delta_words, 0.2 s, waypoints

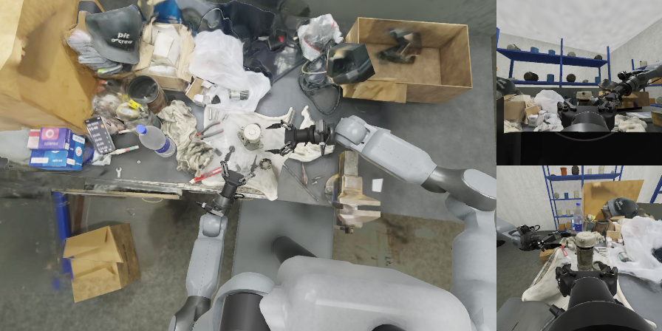R 73 954 261, -86 50 4, 5 1 100, 89. L -10 903 201, 38 -20 90, 92 0 -38, 88. Camera 1065, 0 99 17, 100 0 0

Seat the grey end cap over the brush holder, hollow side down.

R left 1 up 6 away 3 tipaway 0 open 1 L left 1 up 1 tipaway 0 open 1
